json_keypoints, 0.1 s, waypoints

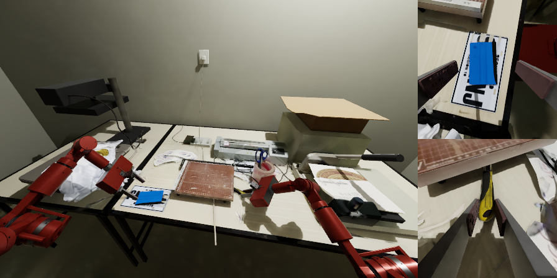R 602 -190 17, 41 55 -72, 81 -59 0, 24. L 573 350 97, 3 -52 -85, -100 -6 0, 94. Base. Camera 107 1 679, 85 0 -53, 0 -100 0
{"right": {"points": [553.0, -256.0, 104.1, 584.5, -176.4, 17.1, 620.2, -202.7, 17.3]}, "left": {"points": [569.8, 412.6, 198.9, 516.3, 346.9, 96.6, 630.1, 353.2, 96.6]}, "base": [0.0, 0.0, 0.000]}

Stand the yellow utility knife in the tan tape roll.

{"right": {"points": [552.3, -257.0, 106.6, 594.0, -184.9, 19.7, 610.0, -197.0, 19.6]}, "left": {"points": [570.6, 411.9, 199.8, 516.8, 346.5, 97.4, 630.6, 353.3, 96.8]}}
